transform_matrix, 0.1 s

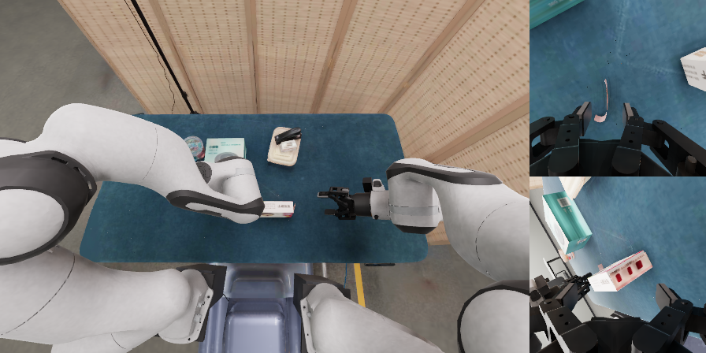R 336 -210 141, 8 83 -55, -44 -47 -77, 85. L 311 157 66, 0 0 -100, -37 -93 0, 36. Camera 149 -20 833, 36 4 -93, 9 -100 0
right matrix: 0.895 -0.439 0.076 0.336 -0.299 -0.467 0.832 -0.210 -0.330 -0.768 -0.549 0.141; gripper: 0.085
left matrix: 0.927 -0.375 0.000 0.311 -0.375 -0.927 -0.003 0.157 0.001 0.003 -1.000 0.066; gripper: 0.036

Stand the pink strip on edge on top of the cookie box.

right matrix: 0.896 -0.438 0.076 0.336 -0.299 -0.467 0.832 -0.210 -0.329 -0.768 -0.549 0.140
left matrix: 0.927 -0.375 -0.003 0.309 -0.375 -0.927 -0.003 0.161 -0.001 0.003 -1.000 0.064
